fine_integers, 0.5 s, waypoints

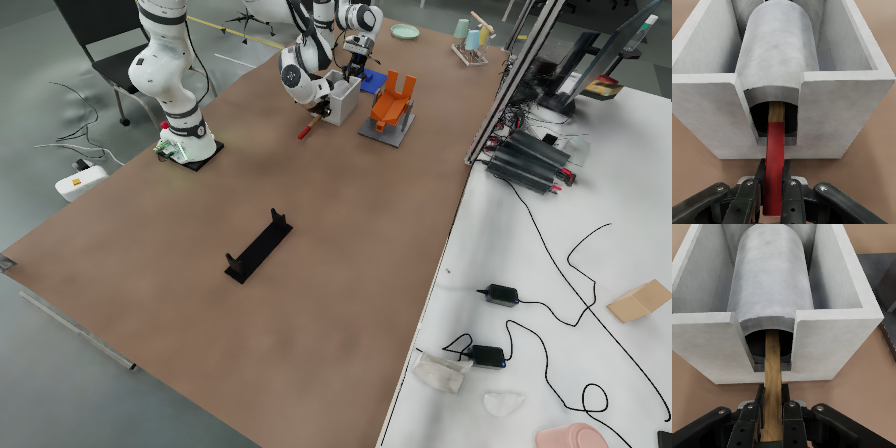R 332 -109 55, 2 64 -77, 100 -3 0, 17. L 336 150 49, -1 -71 -71, -100 2 0, 17. Camera 854 -1140 861, -21 54 -82, 89 45 7
33167,-10937,5483,-18482,-17931,-6672,1682,33647,15019,4860,17408,-17761,7213,1686

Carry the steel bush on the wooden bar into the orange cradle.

33012,-10890,10169,-18491,-17925,-6673,41,33952,14981,9783,17338,-17806,7189,0
